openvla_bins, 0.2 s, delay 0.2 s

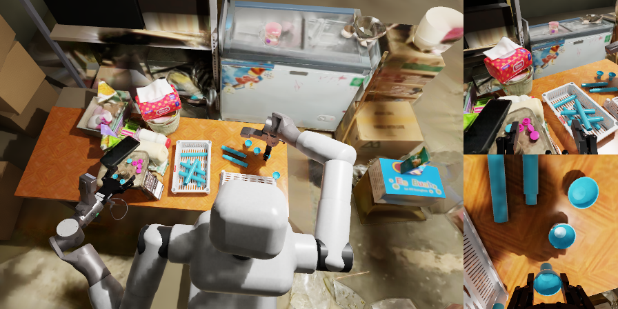R 171 6 1350, -1 47 88, 40 -81 43, 35. L -398 72 1030, 41 -65 64, 90 41 -17, 70. Camera 1257, 1 -46 -89

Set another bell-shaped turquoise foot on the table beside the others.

127 130 132 127 127 129 88 128 128 128 128 128 128 255
